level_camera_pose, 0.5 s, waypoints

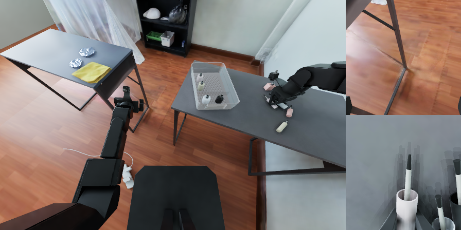R 483 427 315, 0 100 0, 96 0 29, 15. L -233 511 393, -7 52 85, 99 13 0, 99. Base. Camera 439, 0 87 50, 100 -1 0
R621607329500600500596500529015 L442628348493552585599513500099 B500500500

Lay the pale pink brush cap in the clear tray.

R617594332501600498593500536009
